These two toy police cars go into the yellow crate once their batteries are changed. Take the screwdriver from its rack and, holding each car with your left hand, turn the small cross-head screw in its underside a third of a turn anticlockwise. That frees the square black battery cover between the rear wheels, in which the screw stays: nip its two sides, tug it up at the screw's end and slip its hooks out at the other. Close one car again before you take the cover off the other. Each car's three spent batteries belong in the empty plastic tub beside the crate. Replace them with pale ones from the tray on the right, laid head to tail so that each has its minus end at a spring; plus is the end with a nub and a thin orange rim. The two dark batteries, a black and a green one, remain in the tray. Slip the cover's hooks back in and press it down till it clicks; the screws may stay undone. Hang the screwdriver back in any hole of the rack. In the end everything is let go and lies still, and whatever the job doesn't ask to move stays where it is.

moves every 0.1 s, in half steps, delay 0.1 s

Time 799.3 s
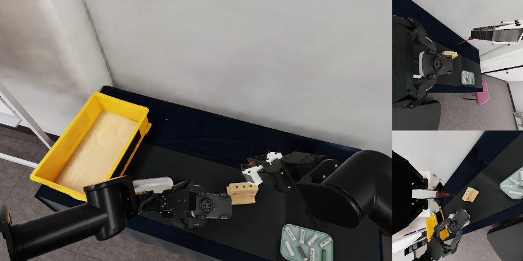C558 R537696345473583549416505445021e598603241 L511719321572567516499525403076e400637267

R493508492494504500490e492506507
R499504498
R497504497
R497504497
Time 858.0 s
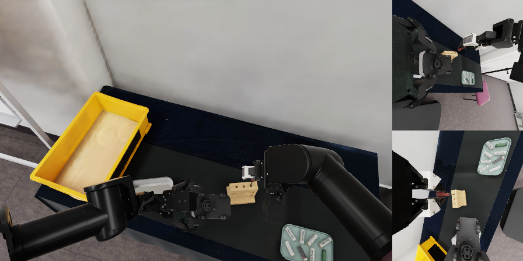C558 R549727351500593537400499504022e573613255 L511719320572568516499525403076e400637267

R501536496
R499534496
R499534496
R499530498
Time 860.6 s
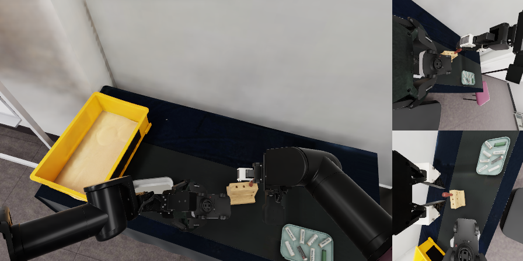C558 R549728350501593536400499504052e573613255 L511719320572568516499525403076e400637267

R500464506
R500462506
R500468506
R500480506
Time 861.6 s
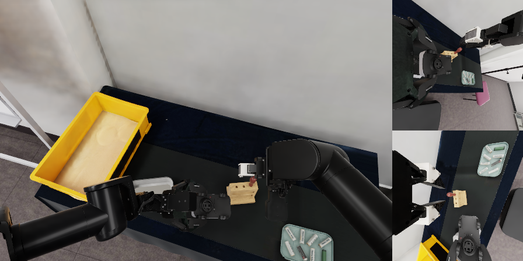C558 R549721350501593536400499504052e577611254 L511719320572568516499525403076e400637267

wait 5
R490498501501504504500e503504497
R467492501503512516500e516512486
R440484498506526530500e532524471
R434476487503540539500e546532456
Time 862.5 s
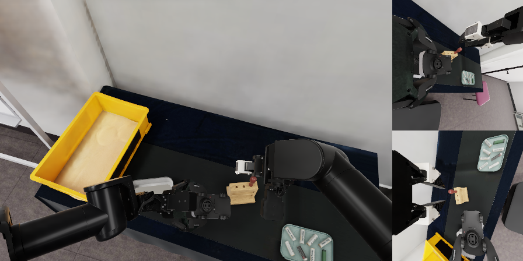C558 R544718351496592538401491511052e579612252 L511719320572568516499525403076e400637267

R441470472499548545500e555536444
R459466457493554545500e558536437
R478470438483554542500e555532434
R487478428479546537500e546526439
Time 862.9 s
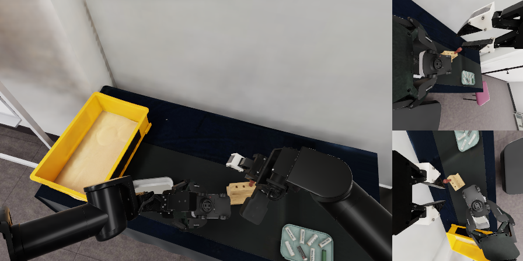C558 R533710346482590540418464544052e588617243 L511719320572568516499525403076e400637267

R497486433480536528500e537518449
R502494453486522515500e524512466
R501500478493508505500e509506484
R497502492
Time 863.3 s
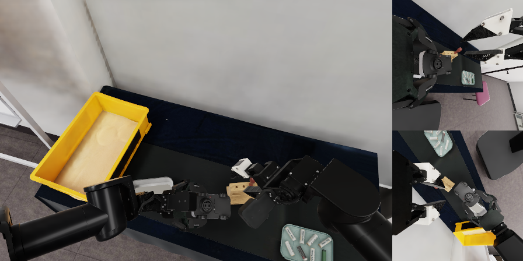C558 R532707335475591534436458565052e595620234 L511719320572568516499525403076e400637267

hold
R497504499
hold
hold
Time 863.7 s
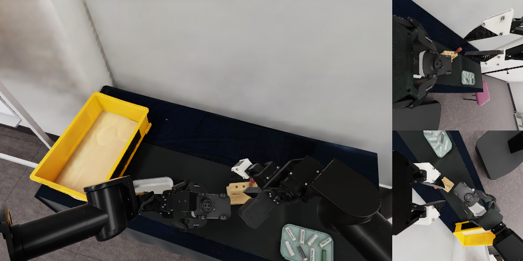C558 R532707335475591534436458565052e595621234 L511719320572568516499525403076e400637267

hold
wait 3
R496500499499504504500e502504495
R482500496496514512500e499512490
R464502489491528522500e497522484
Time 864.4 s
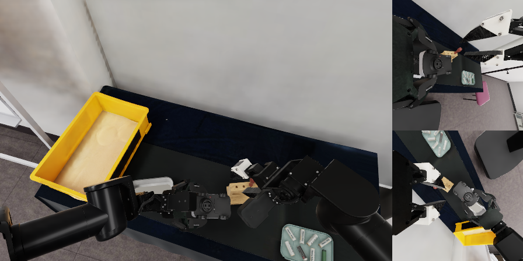C558 R531707335474590534439457567052e594622234 L511719320572568516499525403076e400637267

R452508479485538529500e493532479
R445516464478542533500e489538474
R447522453472546535500e488540472
R455528444469544532500e487538471
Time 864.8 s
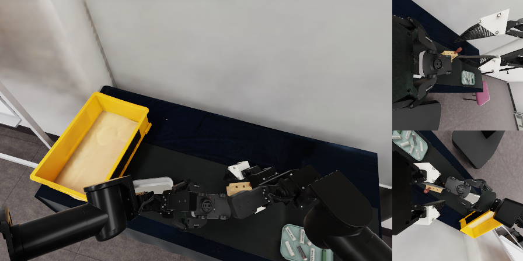C558 R523709331465588531470458586052e593627230 L511719320572568516499525403076e400637267

R461528439469538526500e488534472
R470524445473530520500e489528476
R478514461483518512500e494518483
R490506483493506505500e497508492
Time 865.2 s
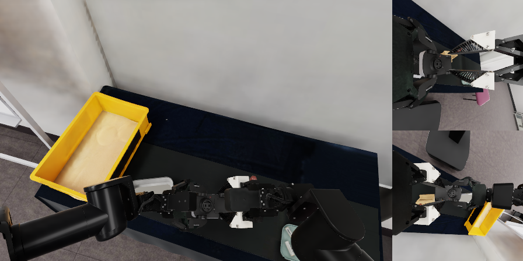C558 R517714320457587524499473596052e591633225 L511719320572568516499525403076e400637267

R494498496
R498496501
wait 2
R497504503
R495508504
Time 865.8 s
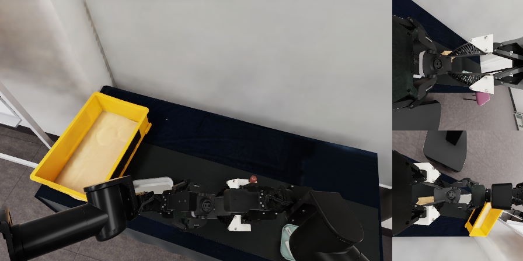C558 R516715319456587523501475597052e590634225 L511719320572568516499525403076e400637267

R495512504
R494512502
R494514500
R494512502500502500500
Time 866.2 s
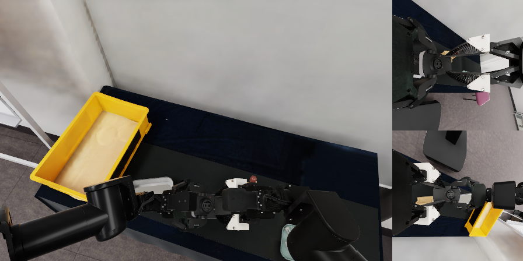C558 R515716320456587523501475597052e589634225 L511719320572568516499525403076e400637267

R498510501
R497510499
R498510501
R496508499
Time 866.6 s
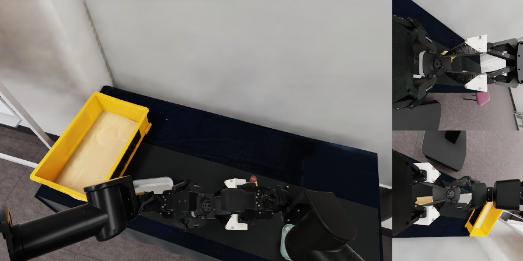C558 R514717320456587524502475597052e589635225 L511719320572568516499525403076e400637267

R496508499
R496510499
R497508499
R499506498
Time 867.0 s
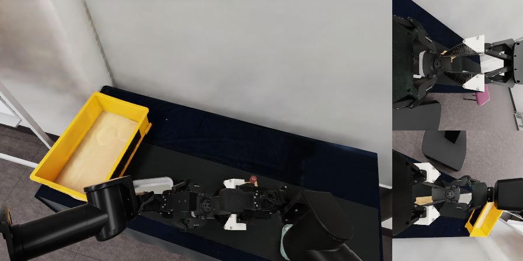C558 R514719320456587524502475597052e588635226 L511719320572568516499525403076e400637267

R500504500500498500460
R500504500500498500460
R500502500500500500460
R502502499500500500460
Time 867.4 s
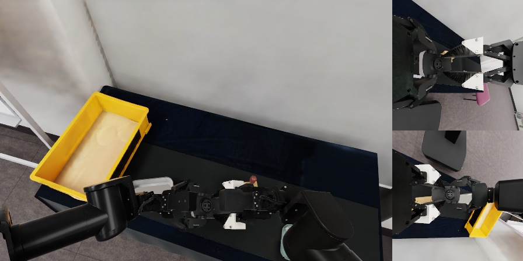C558 R513719320456587523502475597047e588635226 L510719320572568517499525403076e400637267

R502502499500500500460
R502498499500498506490
R504496499500498511490
R508492497499496522490
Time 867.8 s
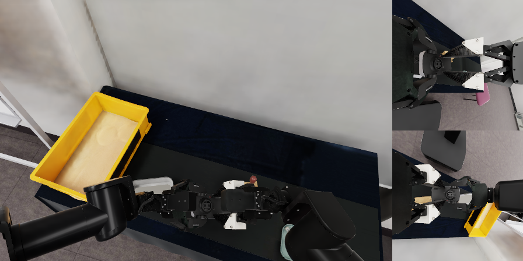C558 R513719320454586523501475597047e588635225 L510719321572568517499525403076e400637267

R507488495500492530490
R508492497501496521490
R504500501500500506490
hold
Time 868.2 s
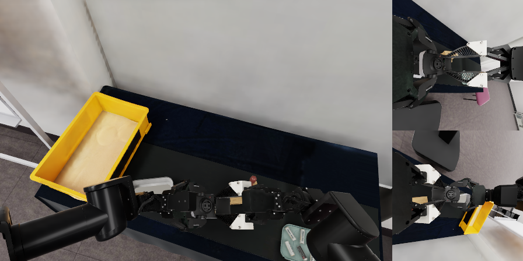C558 R514717320441578521502475597047e590635223 L510719320572568517499525403076e400637267

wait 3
R504492499500496517490
R507486495501492532490
R516488497500494536490
R511488496499494534490
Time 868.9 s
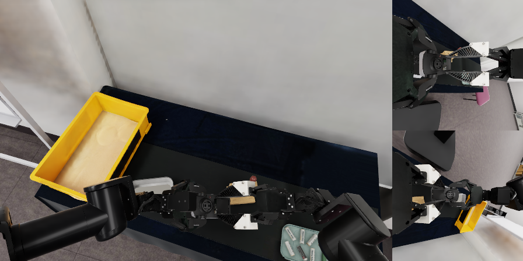C558 R515715319430569519501475597047e590636223 L511719320572568516499525403076e400637267

R506488498499496520490
R501486502
R502474499
R508466497
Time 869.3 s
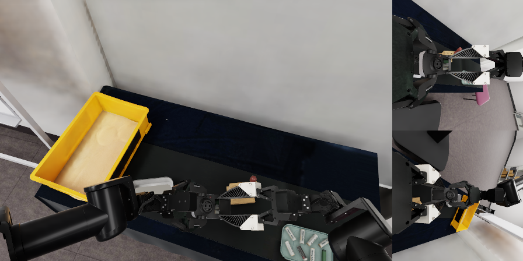C558 R516713318423561517502476597047e587636225 L511719320572568516499525403076e400637267

R511464494
R511472494
R509486495
R501494497
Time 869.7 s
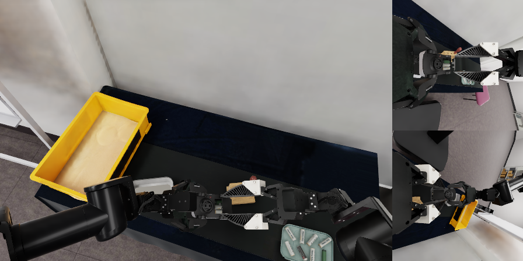C558 R518708317422561517502475597047e590635223 L511719320572568516499525403076e400637267

hold
hold
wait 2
R520508491497500491490e513492493
R565526468489498470490e535474485
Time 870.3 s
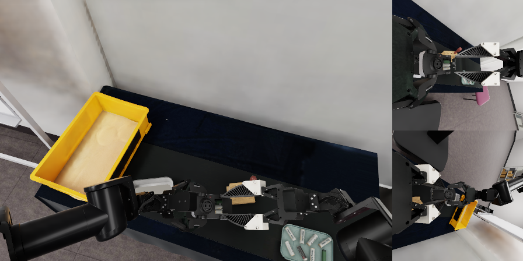C558 R519708317423561517502476597047e592634222 L511719320572568516499525403076e400637267

R603534449482496455490e552458479
R593518458487498462490e545460484
R545502482496500482490e523478492
R509498495
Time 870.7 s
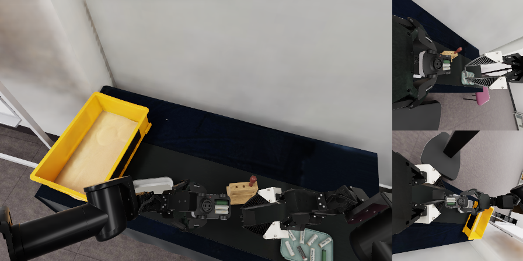C558 R535713309439579509497486599047e598629219 L511719320572568516499525403076e400637267

hold
hold
hold
R499520496496500495490e494502506
R498570488490500484490e480512522
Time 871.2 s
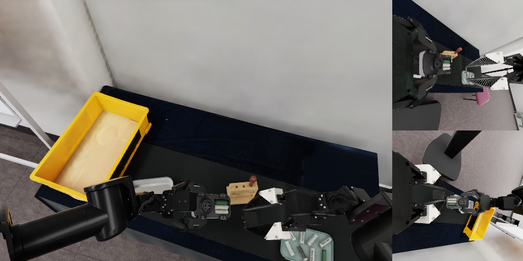C558 R535714309440580509497486599047e598628220 L511719320572568516499525403076e400637267

R498630475482500468490e458522538
R504666464478500455490e440528551
R517666464482498445490e427528558
R536640481492496441490e425524557
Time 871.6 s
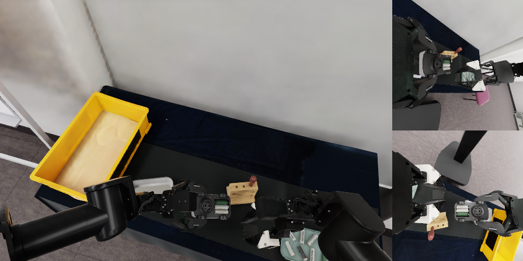C558 R539740304463593500496499600047e591632227 L511719320572568516499525403076e400637267

R544602499499494443490e427518551
R543564514504492452490e438512541
R526530518506494470490e459506527
R510510511504498488490e483500512
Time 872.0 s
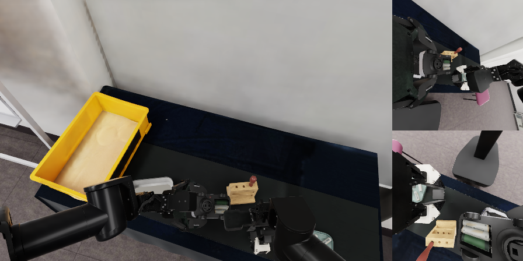C558 R547759304498600499493501600047e578636235 L511719320572568516499525403076e400637267

R506500504
R503498503
hold
hold
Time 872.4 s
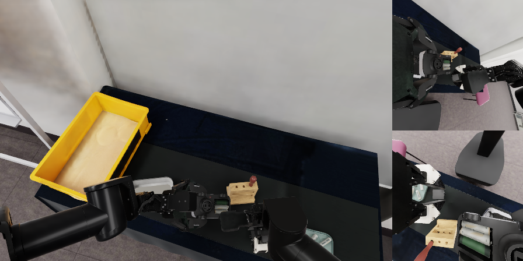C558 R548759305502600500492500600047e577636236 L511719320572568516499525403076e400637267

hold
R500512500
R500522500
R499522496
R498518494
R497514497
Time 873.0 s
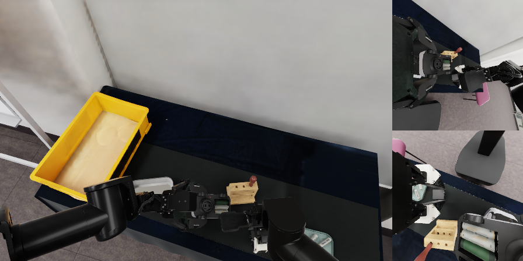C558 R549762305502600500493500600047e575636237 L511719320572568516499525403076e400637267

R497512497
R496510495
R496508495
R497504497
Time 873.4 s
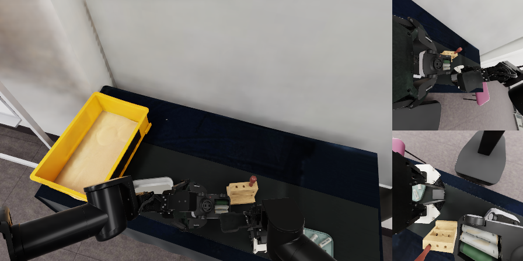C558 R549764305502600500493500600047e574637237 L511719320572568516499525403076e400637267

R497502497498498501514
R497502497498498501512
R499502498500500500510
R500500500500500500505
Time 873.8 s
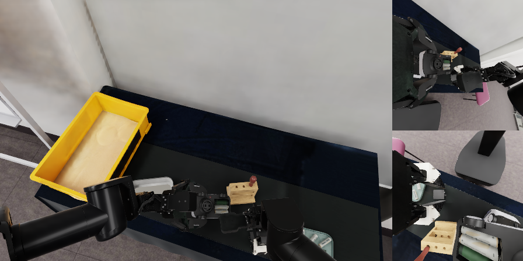C558 R549764305502600500492500600054e573637237 L511719320572568516499525403076e400637267

hold
hold
hold
hold
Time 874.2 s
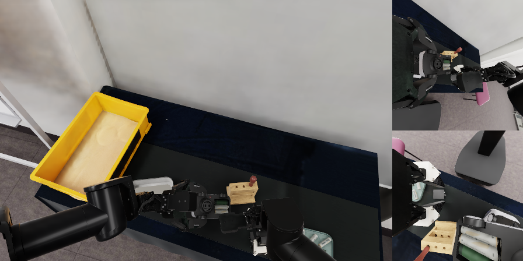C558 R549764305502600500492500600057e574637237 L511719320572568516499525403076e400637267

R500488500
R500476500
R501476504
R502474506502500499472
R501470504502500499472
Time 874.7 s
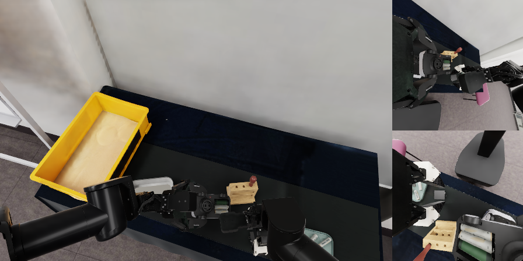C558 R548761304502600499492501600055e576636237 L511719320572568516499525403076e400637267

R500466506502500499477
R500474506500500500489
R501486508
R502494506
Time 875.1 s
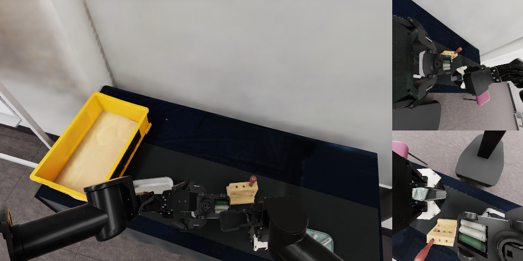C558 R548756304502600499492501600031e578635236 L511719320572568516499525403076e400637267

hold
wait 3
L477496512499502509490e493488511
L421486541496508529490e479458531
L377466565494510543490e466434542
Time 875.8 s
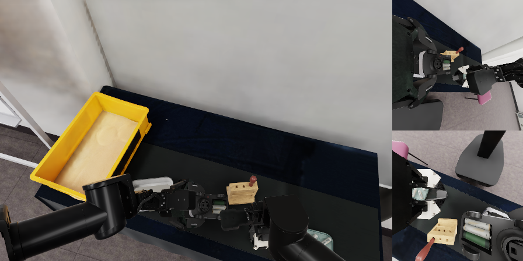C558 R548756305502600499492501600030e578634237 L506720322568572514496523403076e399635269

L394458561497504533490e472442533
L456476524498502513490e486474514
L496496495
L506502492
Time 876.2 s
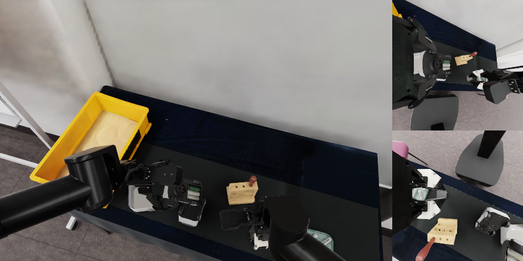C558 R548756305502600499492501600030e578634237 L489714331554584510489519402076e395626274

L504502494
L504502494
L503502497
L503500497
hold
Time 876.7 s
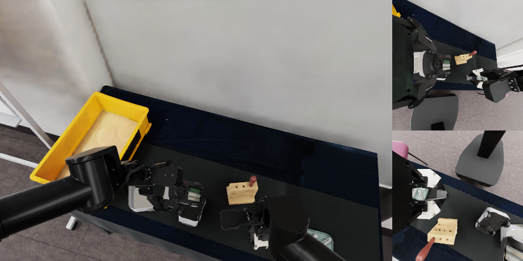C558 R548756305502600499492501600030e578634237 L490714330554584510489519402076e395626274

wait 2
L484512508500500506490e503500503
L441542525495502523490e514496514
L386568549491502539490e527492529
L340572570489498553490e534486537
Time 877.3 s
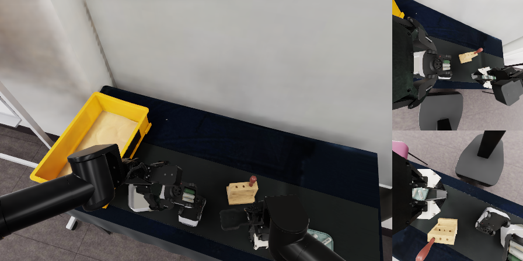C558 R548756305502600499492501600030e578634237 L482720333545589506485515402076e397626276

L317556571489496557490e535482538
L335530561490494548490e531482534
L388510542492494532490e520486520
L452500519496496514490e510494509
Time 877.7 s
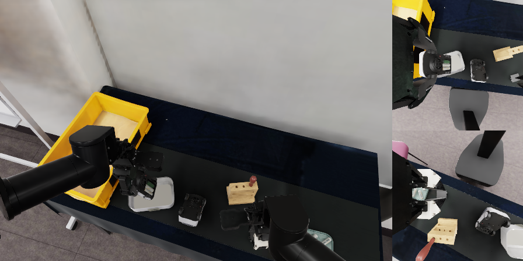C558 R548756305502600499492501600030e578634237 L450729344511599499484501401076e403623282

L493500505
hold
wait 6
L504510499503506503490
L508522499505510507490
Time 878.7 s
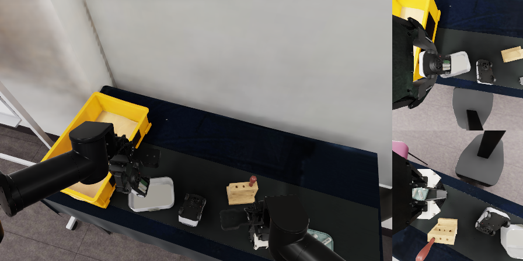C558 R548756305502600499492501600030e578634237 L447730346507600499484500401076e404623283

L511528496503510508490
L509528497503510508490
L504522501503508508490
L506522498503504509490
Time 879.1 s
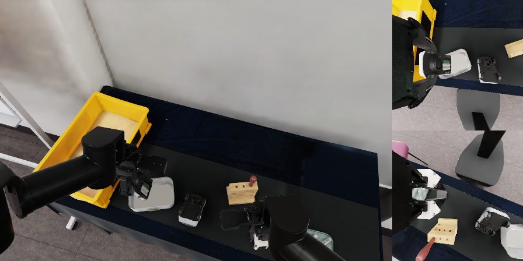C558 R548756305502600499492501600030e578634237 L449735345502600501477501403076e409625284

L504524501506502511490
L506528498504502511490
L505530496504500511490
L503526497504500511490
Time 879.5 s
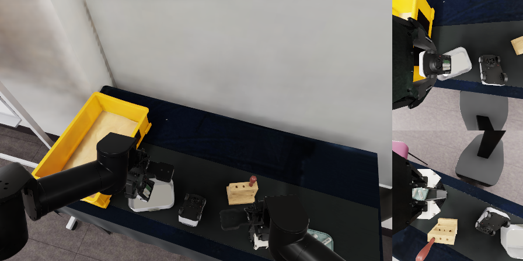C558 R548756305502600499492501600030e578634237 L450740345495600504476502403076e414628284

L509520495507500519490
L513516493510498528490
L526506491510500533490
L525498493509500537490
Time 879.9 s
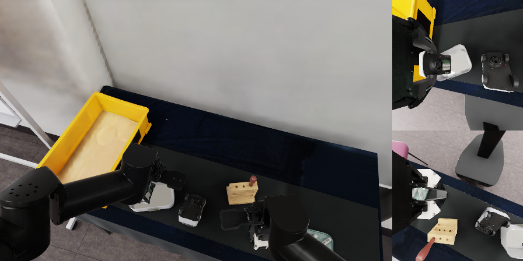C558 R548756305502600499492501600030e578634237 L453744344479597509476504403076e426631284

L522494496510498539490
L520496497510498539490
L503498503507498525490
L487496507503498509490
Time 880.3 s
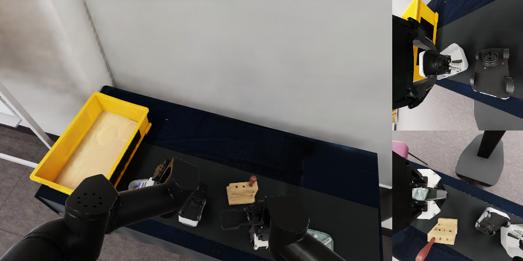C558 R548756305502600499492501600030e578634237 L460743342456589514475503403076e448635281

L479498507
L496500501
hold
L496488501501502496490
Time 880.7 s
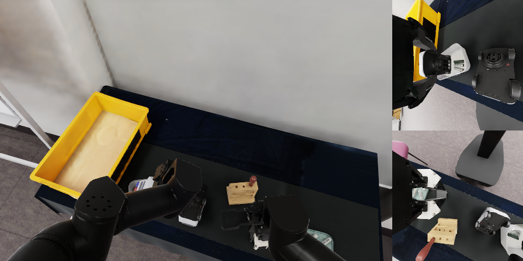C558 R548756305502600499492501600030e578634237 L458743343454587514476503403076e450635281

L492476503499500492490
L495470504499500490490
L505472502498502488490
L500472500495502487490
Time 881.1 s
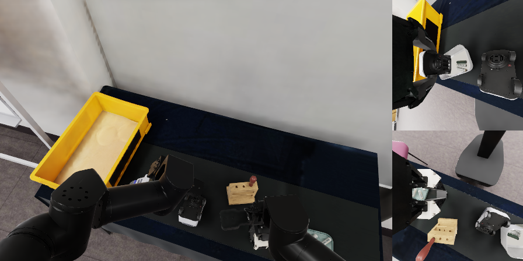C558 R548756305502600499492501600030e578634237 L456739343458590514476504403076e440632284

L500482500497502492490
L503480503499502492490
L502478499499502490490
L491470505498498488490
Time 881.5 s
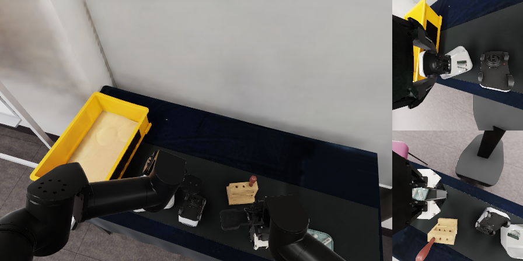C558 R548756305502600499492501600030e578634237 L455735343464592513475504403076e431630287

L498470501496500489490
L498470501496502489490
L501482502499500492490
L503494501
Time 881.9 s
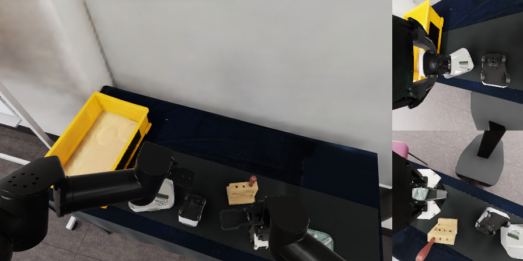C558 R548756305502600499492501600030e578634237 L453729344471595511476504403076e423626288

L506500498
hold
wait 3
L514502493497504492490e489500498
L551502476492512471490e458498489
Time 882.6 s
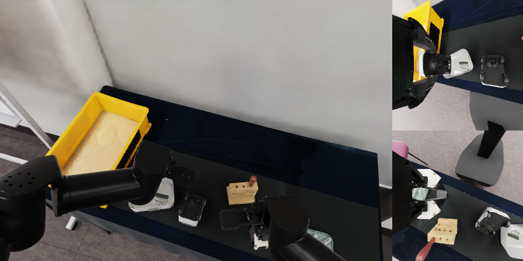C558 R548756305502600499492501600030e578634237 L455729343473596511476504403076e420626287

L592486461489522446490e425494480
L618450462495526432490e408488473
L620418472502522434490e416482473
L584424485503516454490e446486481
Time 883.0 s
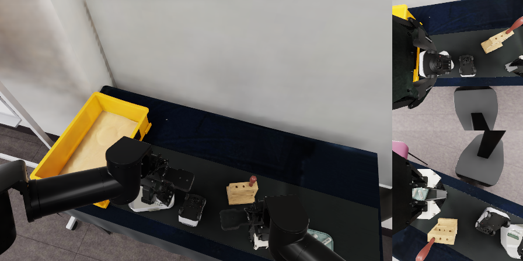C558 R548756305502600499492501600030e578634237 L473724336511599507465511407076e408624284

L536462494502508482490e478494491
L508492497
hold
hold
